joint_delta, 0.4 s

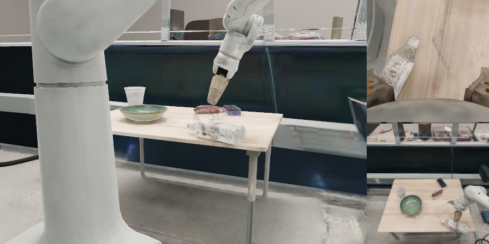R joints -42 49 62 82 -19 67 -82, 460 -211 120, 0 38 -92, 99 13 5, 158. Camera -550 -470 268, 92 34 -21, 34 -94 0

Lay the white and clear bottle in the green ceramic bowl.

R502433485604438444702500
